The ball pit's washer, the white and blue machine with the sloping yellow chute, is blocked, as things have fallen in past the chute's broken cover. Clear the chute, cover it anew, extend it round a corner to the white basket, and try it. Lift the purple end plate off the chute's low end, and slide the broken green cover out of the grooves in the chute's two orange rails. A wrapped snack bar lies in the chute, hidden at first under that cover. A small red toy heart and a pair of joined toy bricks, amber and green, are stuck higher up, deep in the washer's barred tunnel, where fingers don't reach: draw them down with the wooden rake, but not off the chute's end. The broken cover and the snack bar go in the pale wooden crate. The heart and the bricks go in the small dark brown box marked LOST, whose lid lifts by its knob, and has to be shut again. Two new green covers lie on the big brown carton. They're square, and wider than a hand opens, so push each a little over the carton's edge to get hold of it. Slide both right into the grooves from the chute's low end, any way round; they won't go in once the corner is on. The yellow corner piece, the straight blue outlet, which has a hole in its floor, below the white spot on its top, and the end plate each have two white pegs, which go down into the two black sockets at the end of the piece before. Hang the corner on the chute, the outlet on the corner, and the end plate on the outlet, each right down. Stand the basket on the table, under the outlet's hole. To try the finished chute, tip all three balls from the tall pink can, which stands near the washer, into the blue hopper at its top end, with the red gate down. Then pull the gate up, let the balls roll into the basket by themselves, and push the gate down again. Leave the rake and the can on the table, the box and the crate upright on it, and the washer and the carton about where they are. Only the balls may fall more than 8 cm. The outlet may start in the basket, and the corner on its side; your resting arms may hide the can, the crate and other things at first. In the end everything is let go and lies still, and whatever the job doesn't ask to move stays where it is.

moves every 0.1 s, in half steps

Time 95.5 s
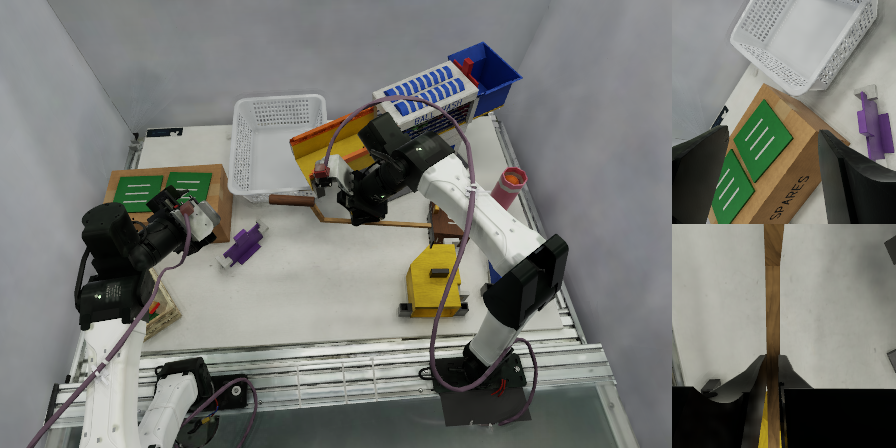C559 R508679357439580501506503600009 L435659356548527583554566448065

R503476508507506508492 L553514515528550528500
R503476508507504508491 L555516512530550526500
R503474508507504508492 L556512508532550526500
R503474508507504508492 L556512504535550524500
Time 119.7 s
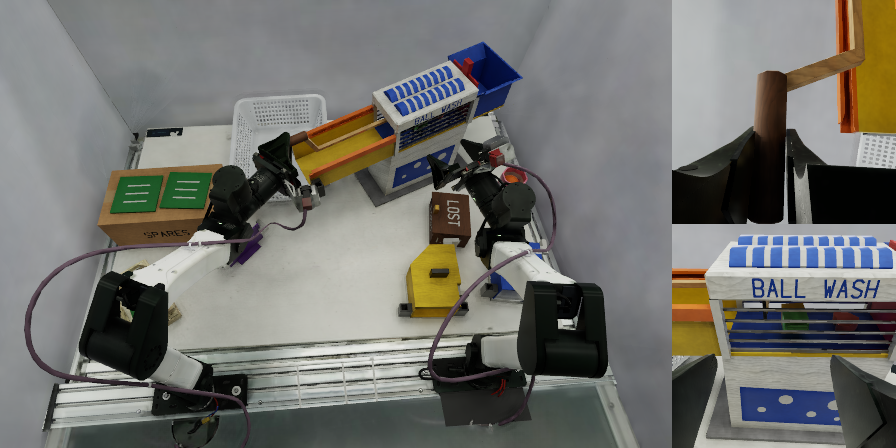C559 R560664395456477587590493544082 L476659397563493577509600501020

L521470513506500498490
L521468513506500498490
L517468511506498498490
L517468511506498498490
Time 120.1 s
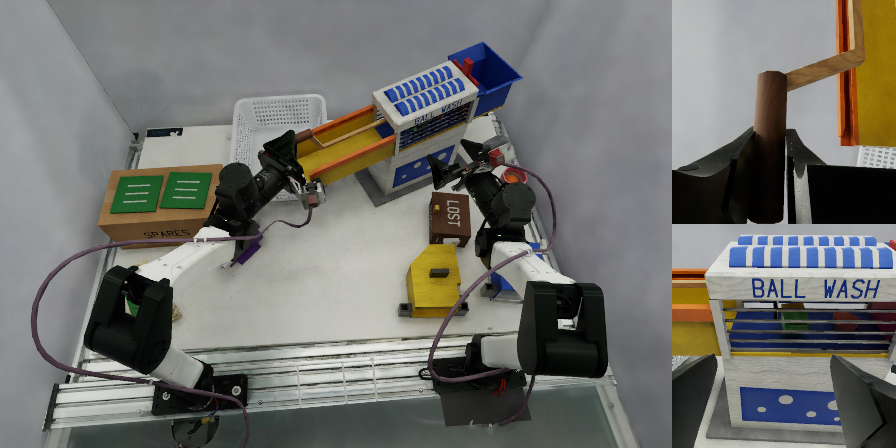C559 R560664395456477587590493544082 L479658398563493577509600501020

L519468509506500498490
L521468511506500498490
L521468511506500498490
L521468511506500498490
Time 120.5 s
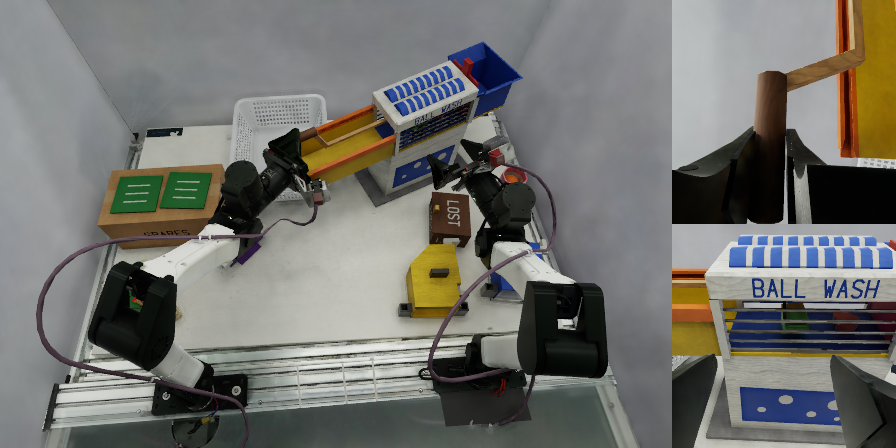C559 R560664395456477587590493544082 L481658399563493577509600501020

L521468511506500498490
L521468513506500498490
L517468511506500498490
L517468511506500498490
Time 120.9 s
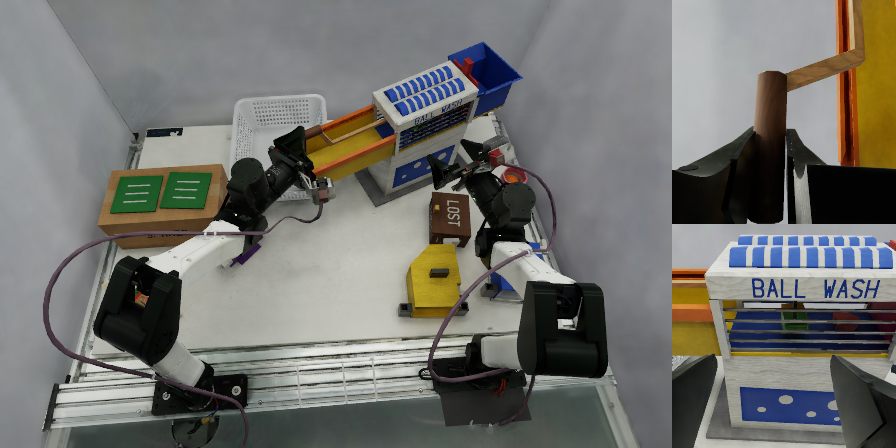C559 R560664395456477587590493544082 L484658401563493577509600501020

L519470509506500498490
L521470509506500498490
L523470509506500498490
L519470509506498498490
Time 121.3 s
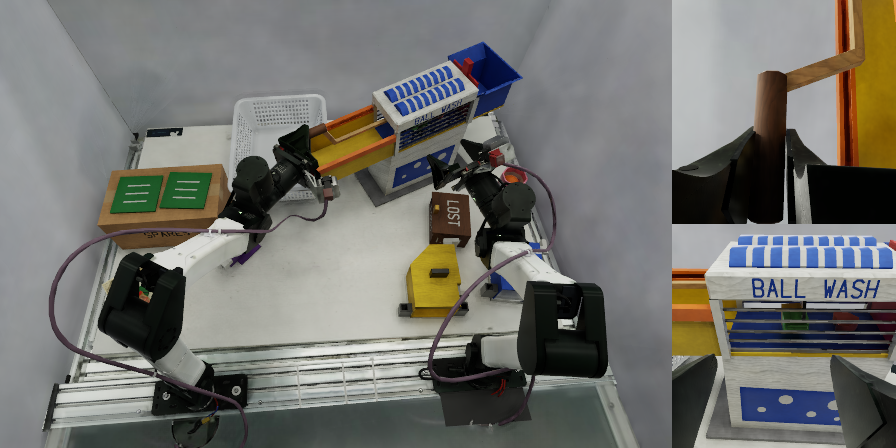C559 R560664395456477587590493544082 L486658402564493577509600501020

L519472511506498498490
L519474511506498498490
L519474511506500500490
L519476511506500500490
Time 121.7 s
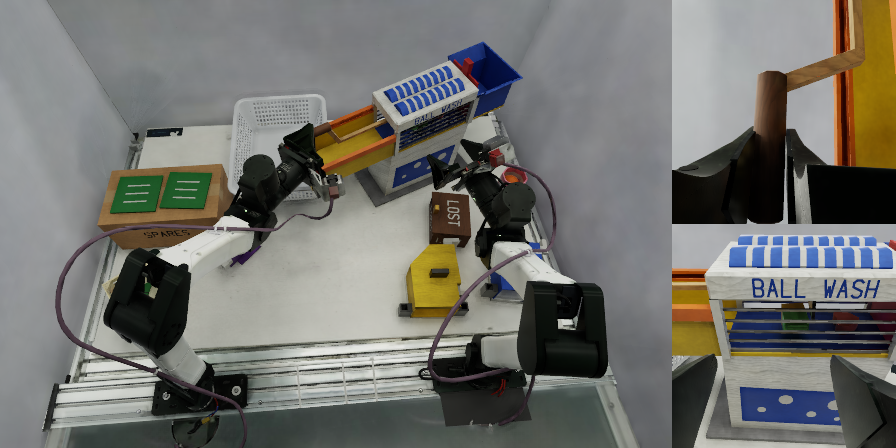C559 R560664395456477587590493544082 L489658403563493577509600501020

L519474511506500500490
L521474511506500498490
L521476509506500500490
L516476507506500500490
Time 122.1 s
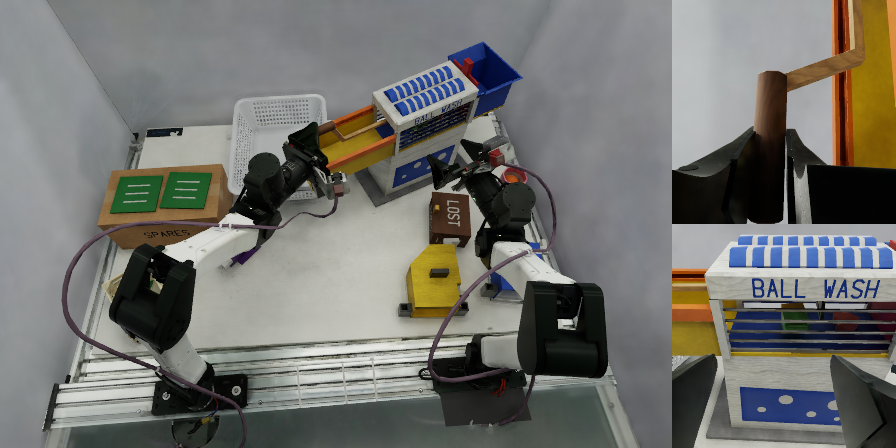C559 R560664395456477587590493544082 L491659404563493577509600501020

L510474505506500500490
L506472504508500501490
L506472504508500501490
L506472504508500501490
L506470502508500499490
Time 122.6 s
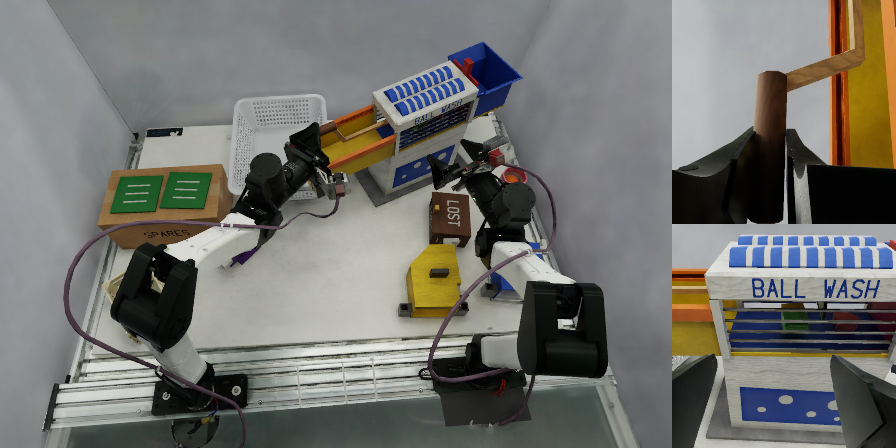C559 R560664395456477587590493544082 L491659404563493577509600501020

L506470502508500499490
L506472502506500498490
L504476500
L506478500
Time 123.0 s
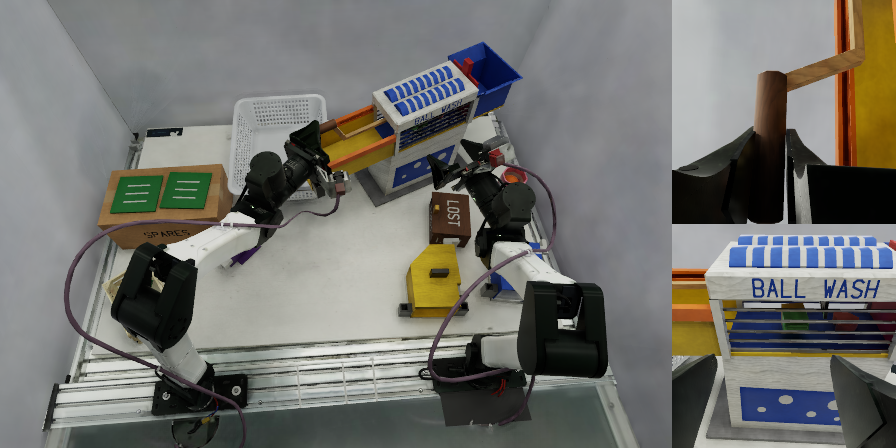C559 R560664395456477587590493544082 L492658404563493577510600502020

L504480500
L504480500
L504480500
L504480500
L504480500
L504482500
L504482500
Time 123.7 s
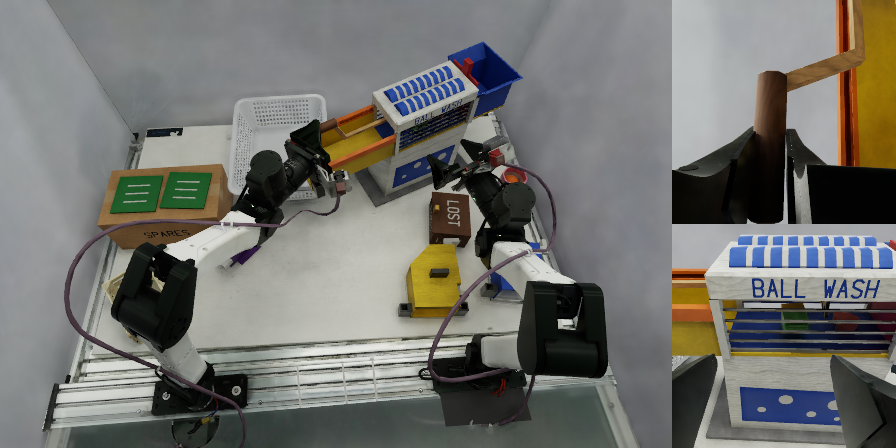C559 R560664395456477587590493544082 L492657405563493577509600502020

L502484500
L502484500
L500486498
L500486498
L500486498
L500486498
L500486498
L500486498
L504490500502500502490
L508494501502500506490
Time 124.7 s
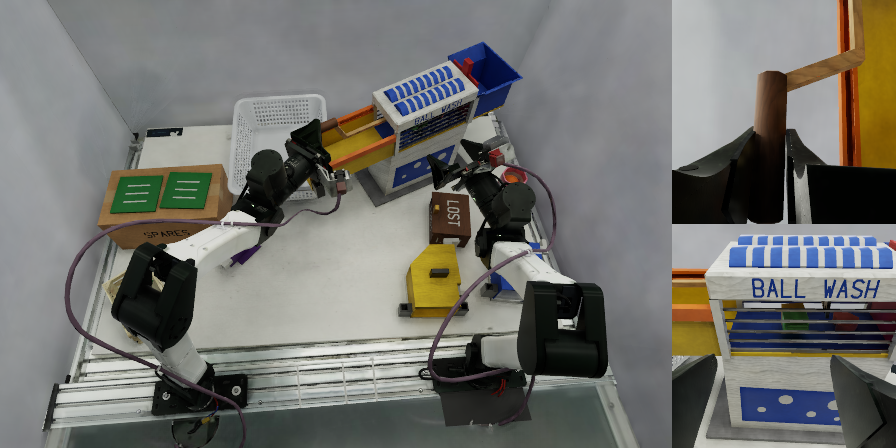C559 R560664395456477587590493544082 L492657405563493577508600502020

L512500501499500510490
L514508501495500512490
L514516501493500514490
L514524501491500515490
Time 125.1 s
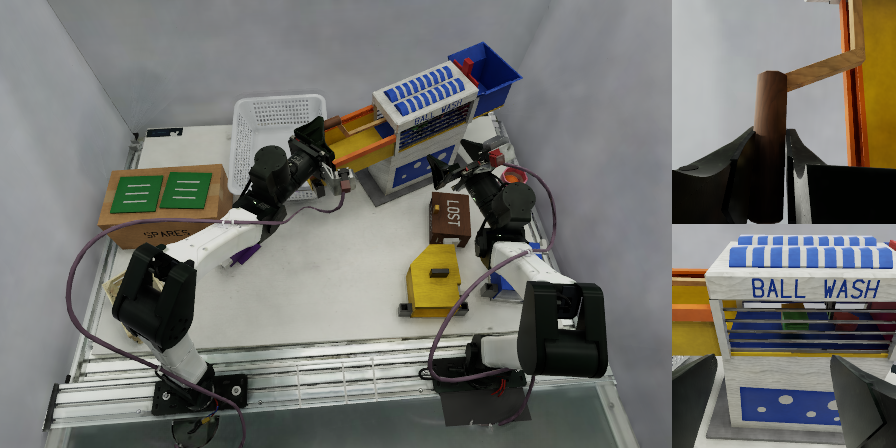C559 R560664395456477587590493544082 L494655405563495577505600503020

L512530501491500517490
L510534503489500517490
L506538502489500515490
L502538504489500511490
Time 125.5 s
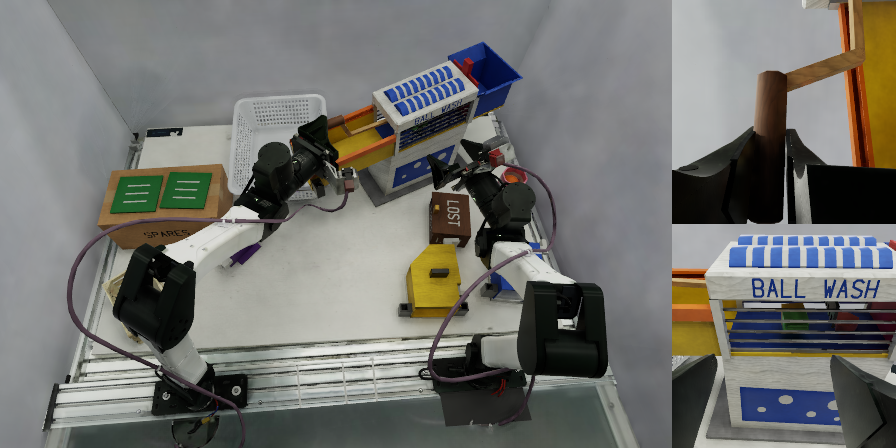C559 R560664395456477587590493544082 L496655405564497577501600502020

L488542499489500511490
L476542494491500509490
L469542490491502509490
L463544484489504509490
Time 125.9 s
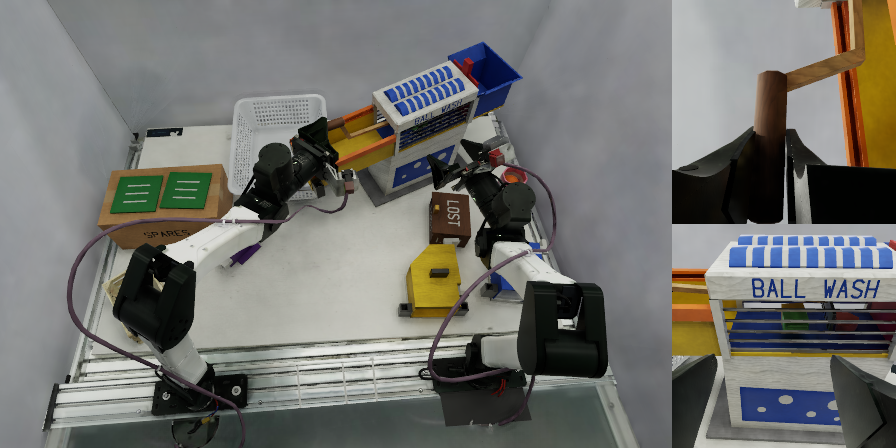C559 R560664395456477587590493544082 L496656405564499577500600502020

L451540481491504509490
L443526476494504508490
L438518470496506506490
L432520470496508506490
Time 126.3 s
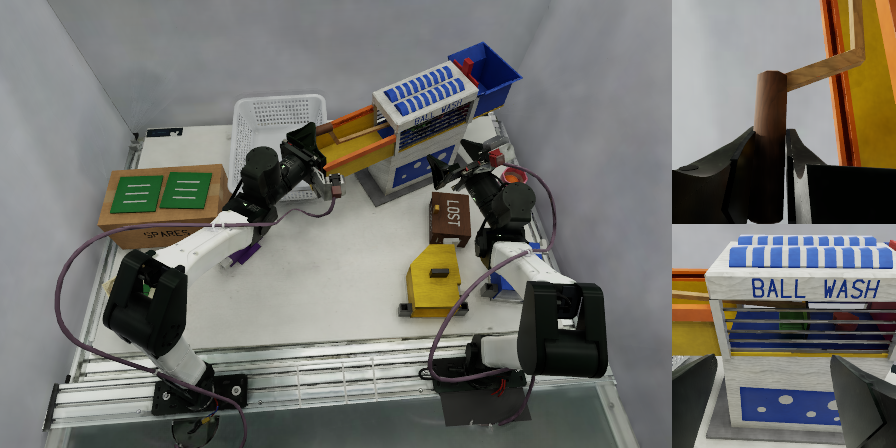C559 R560664395456477587590493544082 L488659403563502577498600500020

L430524470496510506490
L428526471496510504490
L432528470498510504490
L436530466498512502490
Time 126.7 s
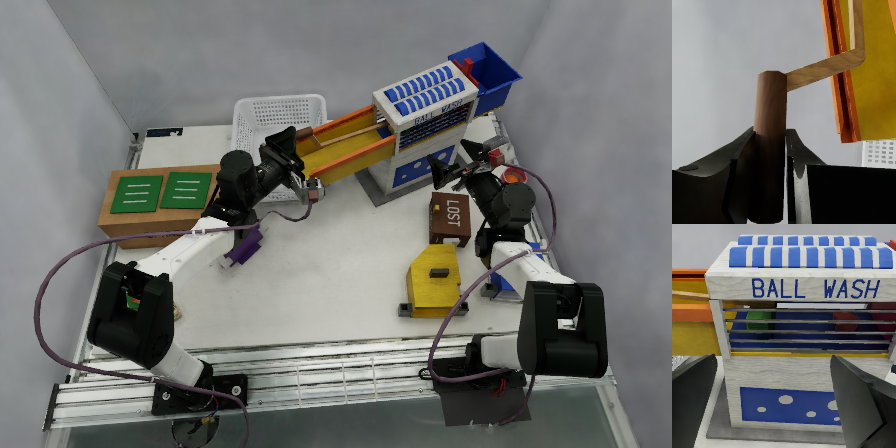C559 R560664395456477587590493544082 L478660401564502576498600499020

L436532466498510500490
L434534466498510500490
L434534466498510498490
L434536466498510498490
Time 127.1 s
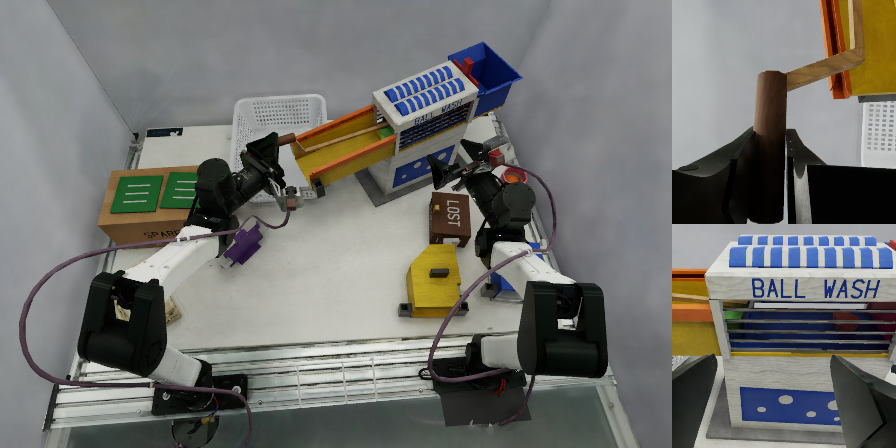C559 R560664395456477587590493544082 L468662399566500575499600501020

L434536466498508496490
L436536464496508496490
L436534462496508496490
L436530460494506498490
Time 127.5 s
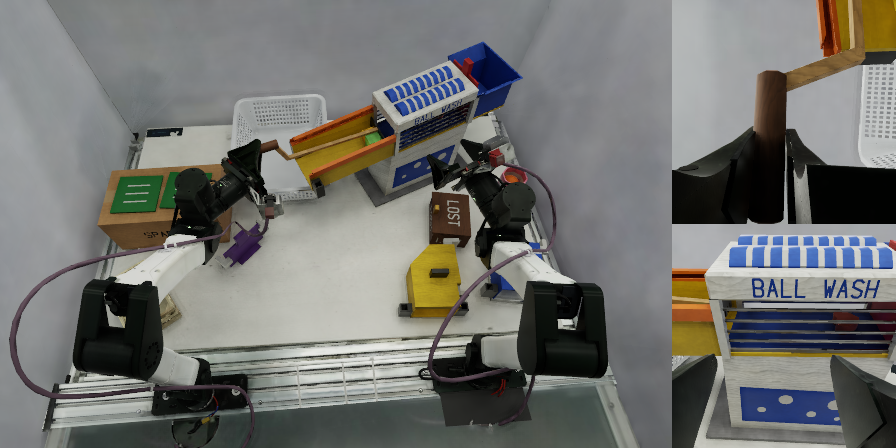C559 R560664395456477587590493544082 L458664396568498573500600503020

L435526458494506500490
L437524456494506500490
L435524456492504499490
L437530458492504499490
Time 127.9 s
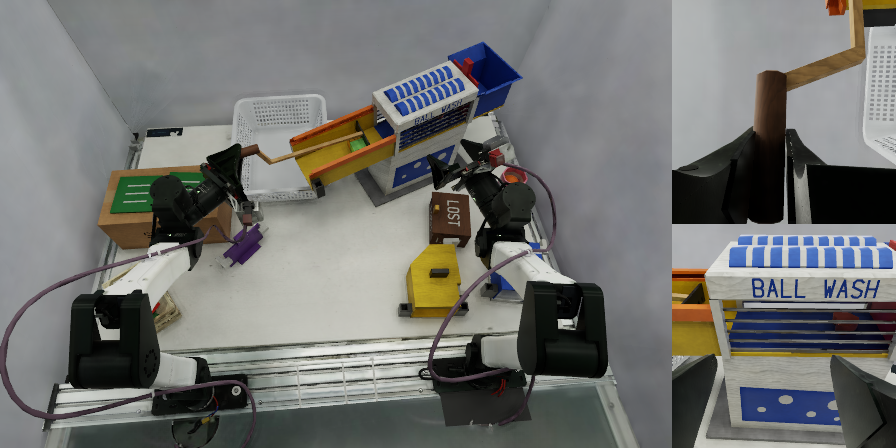C559 R560664395456477587590493544082 L449663392568496573500600505020

L437534458490504499490
L437538458488504497490
L444538462488504497490
L452538465488504497490
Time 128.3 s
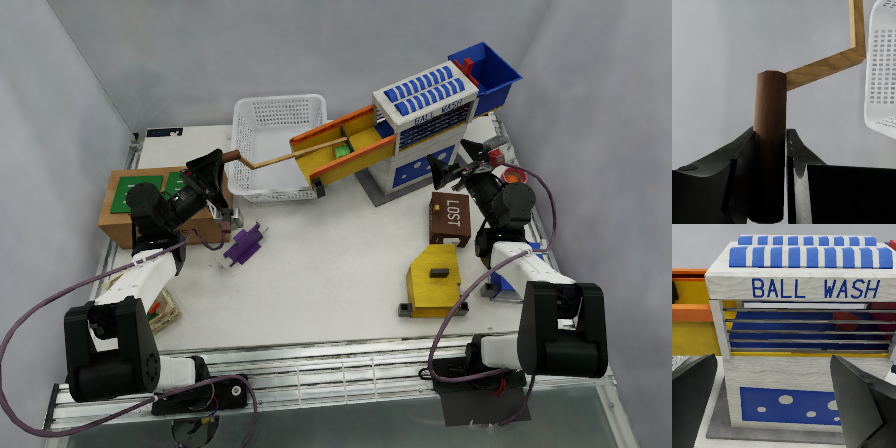C559 R560664395456477587590493544082 L440663389569496572500600506020

L472536472488502497490
L483536477486502497490
L505528478486500495490
L521524477486500495490
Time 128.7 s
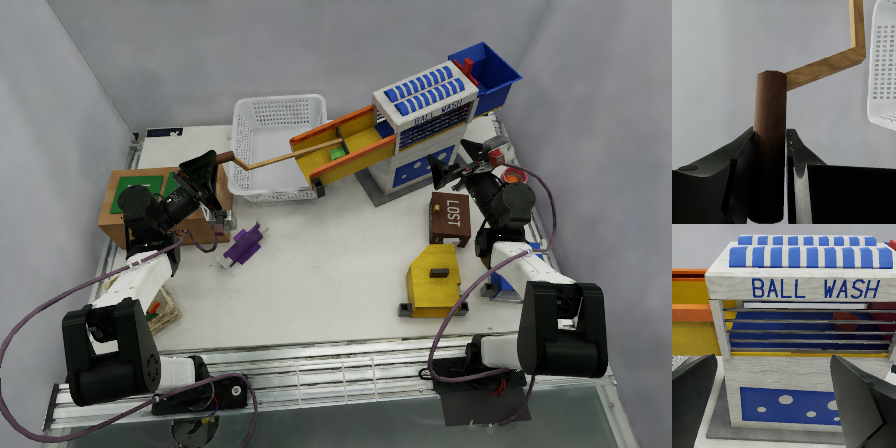C559 R560664395456477587590493544082 L437662387569495572500600507020

L543522483486498493490
L561526492485496491490
L570536502481492491490
L560544508479488491490
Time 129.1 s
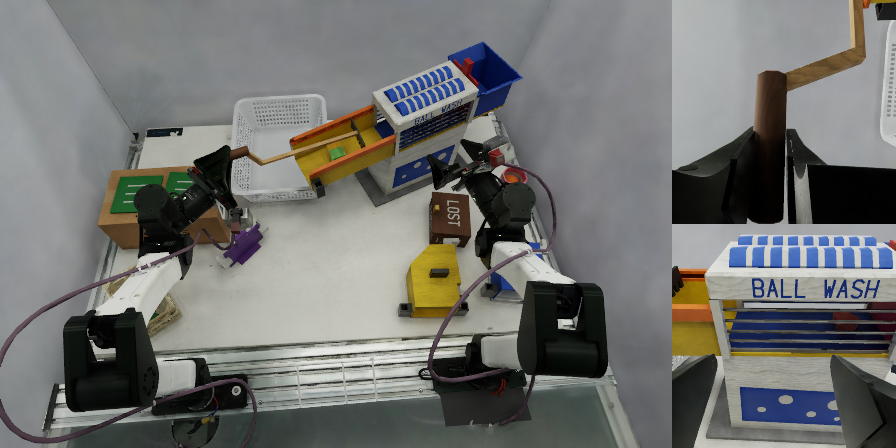C559 R560664395456477587590493544082 L448658387569491572502599510020

L542544507478490493490
L532542506480490493490
L526542506480492495490
L528540506482494495490
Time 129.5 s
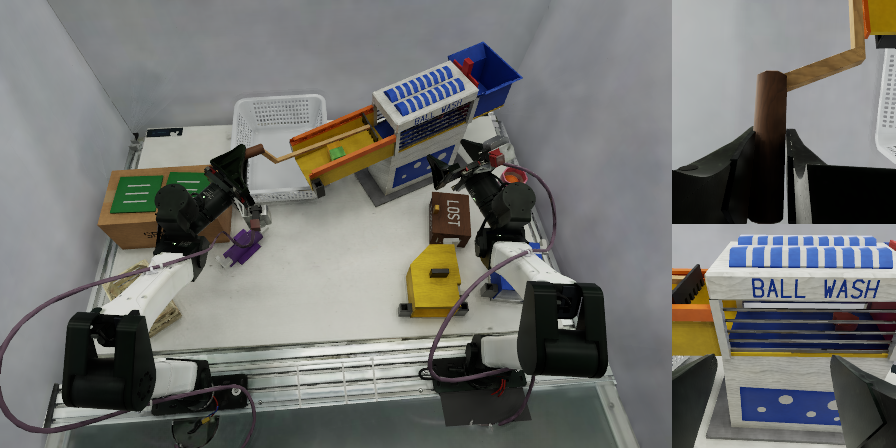C559 R560664395456477587590493544083 L455658388566490574504599509020

L522540507482494497490
L517538509482494497490
L515538509484496497490
L515536511484496499490
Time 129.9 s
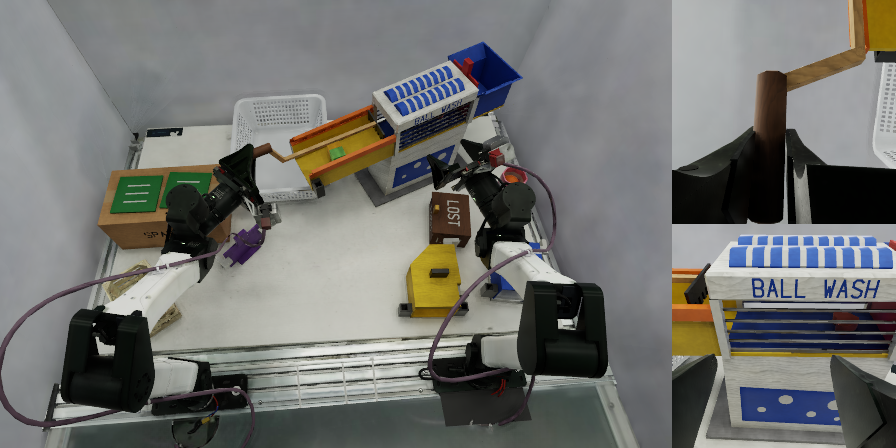C559 R560664395456477587590493544083 L458658388565490575505600508020

L513536511484496499490
L513532509486496499490
L509532509486496499490
L504534506486498499490
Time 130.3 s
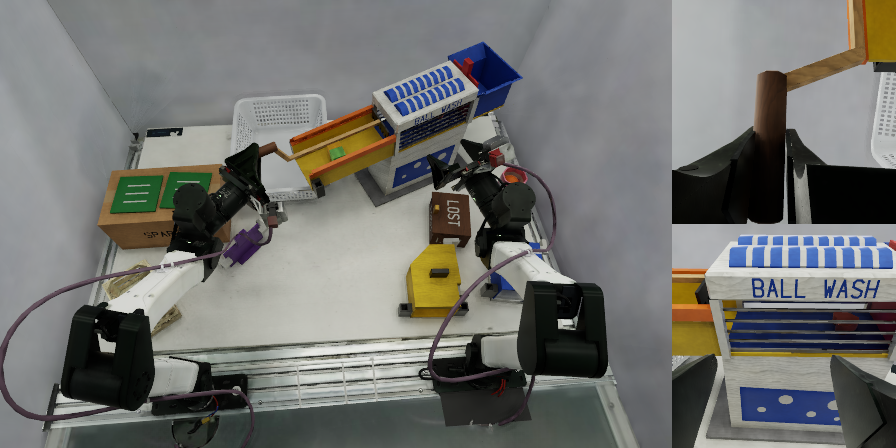C559 R560664395456477587590493544083 L461658389564490576506600508020

L500534506486498499490
L498534506486498499490
L498534506486498501490
L498534506486498501490
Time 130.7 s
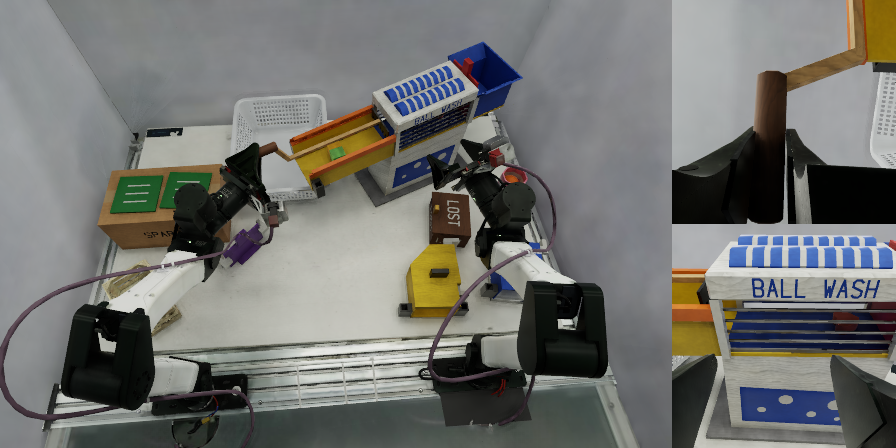C559 R560664395456477587590493544083 L461658389564490576506600508020

L498532504486500501490
L498534504486500501490
L498534504486500501490
L500534504486500501490
L500534504486500501490
L500534504486500501490
L498534504486500501490
L498536504486500501490
L500532502488500501490
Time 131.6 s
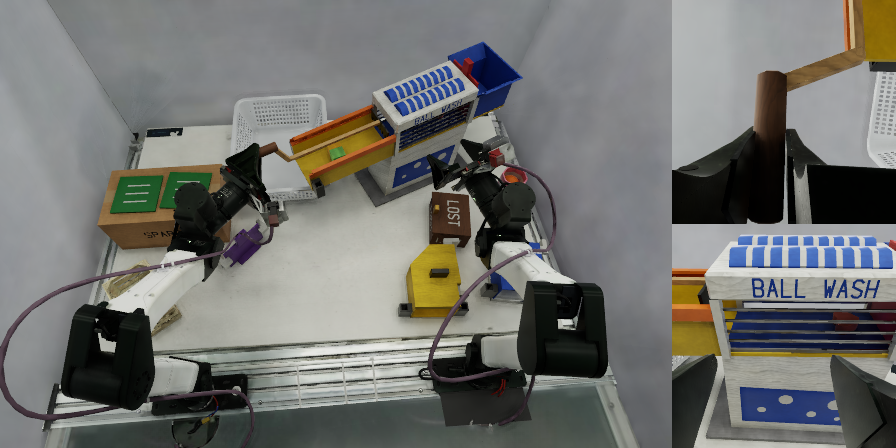C559 R560664395456477587590493544083 L461659389564491577506600507020

L500530502490500499490
L500528502490500499490
L498528502490500499490
L498526502490500499490
L500526502490500499490
L500526500490500501490
L500526502492500501490
L498526502492500501490
L498524502492500501490
L500524500492500501490
L500524500492500501490
L506524502492500499490
L510524507492500499490
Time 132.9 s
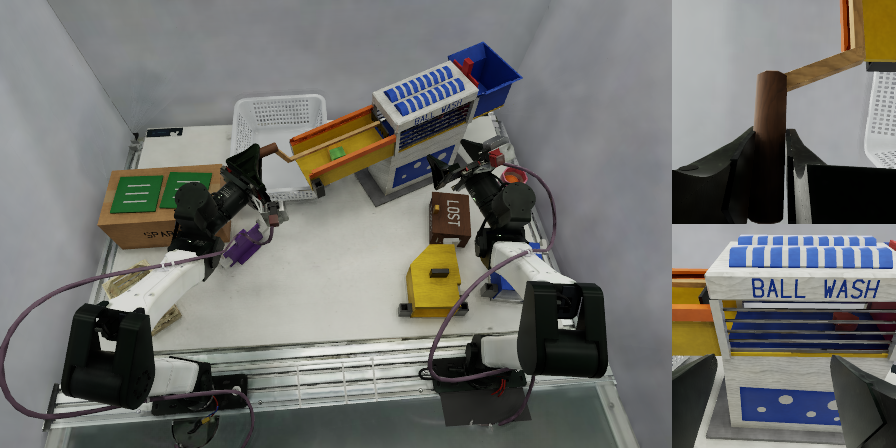C559 R560664395456477587590493544083 L461659389564492577506600505020

L513524509492500499490
L515522511494500498490
L515516511
L515512509
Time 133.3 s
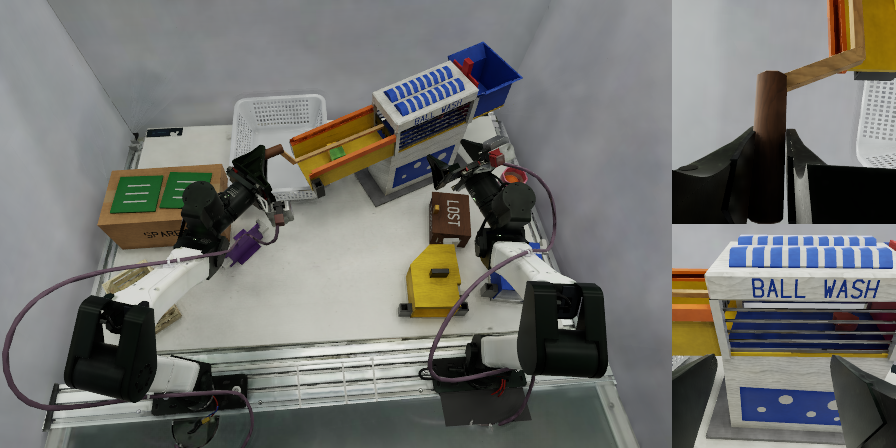C559 R560664395456477587590493544083 L464662391564494577506600503020

L513506509
L512498507
L512496507
L513494509
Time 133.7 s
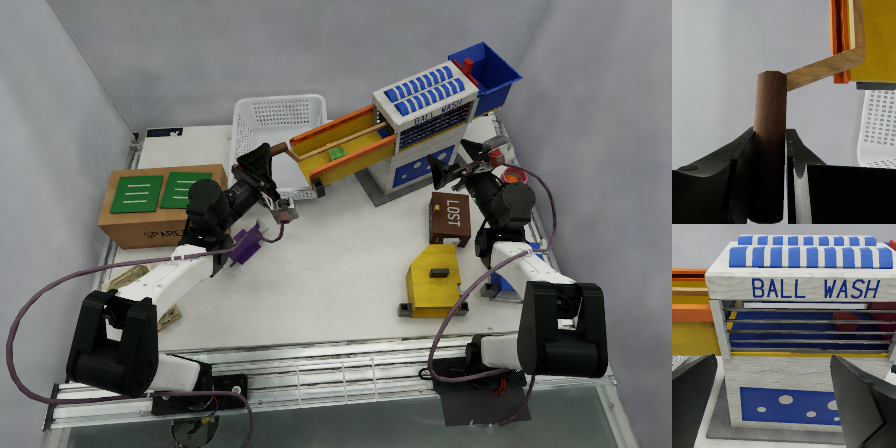C559 R560664395456477587590493544083 L466661392564493577506600504020

L513498509498498496490
L513500509
L511504509
L507504508
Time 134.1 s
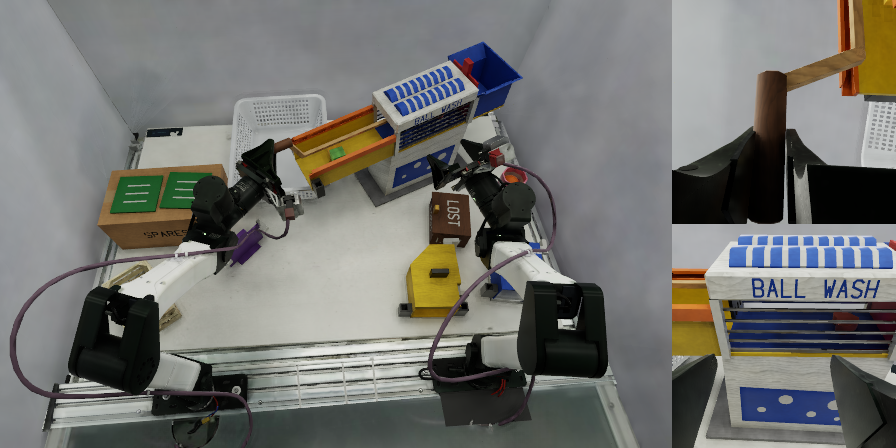C559 R560664395456477587590493544083 L468659393564492577507600505020

L507502508
L509500509
L511496509
L511494509
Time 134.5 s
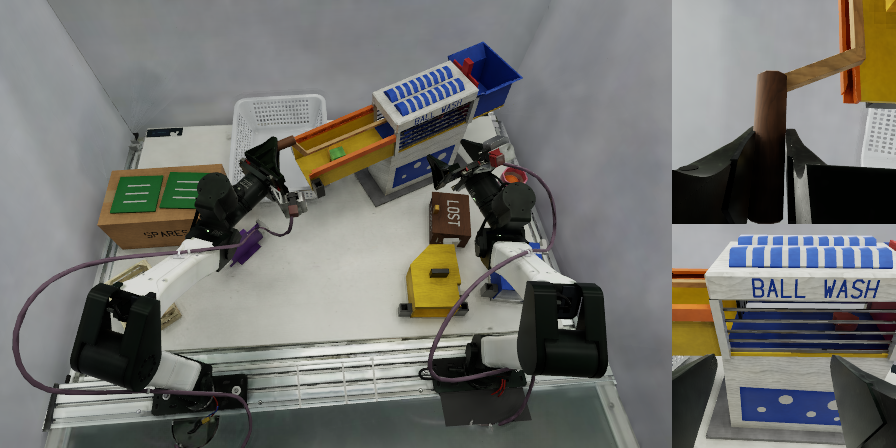C559 R560664395456477587590493544083 L470659394564492577507600504020

L512492507498500498490
L512490507
L510490507
L512488507
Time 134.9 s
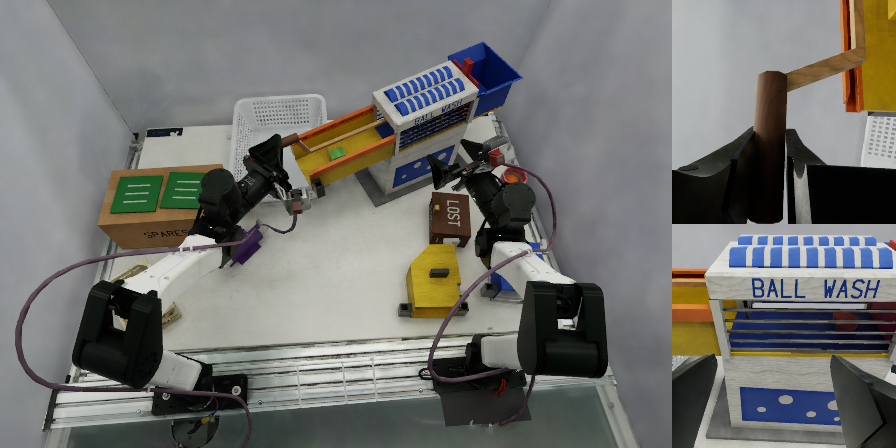C559 R560664395456477587590493544083 L472658395564493577507600503020

L514488507500500496490
L514486507
L516486507
L514484507
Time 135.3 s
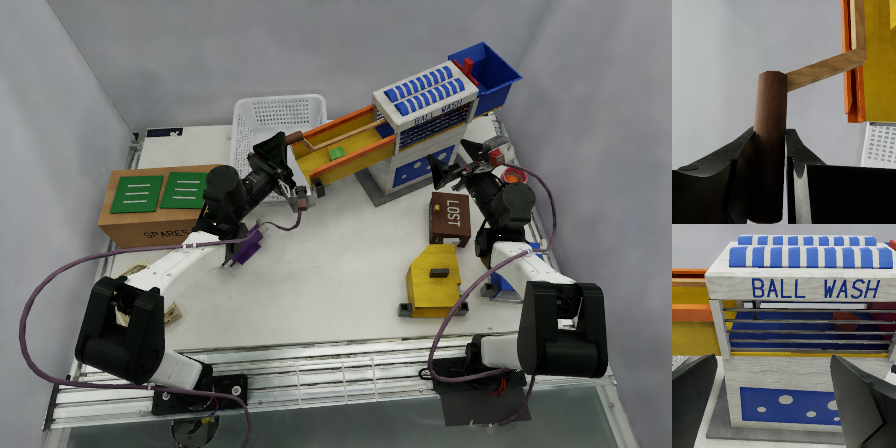C559 R560664395456477587590493544083 L474657396564493577507600502020

L514482507
L512482505502498494490
L512484507504498494490
L514484507504498494490
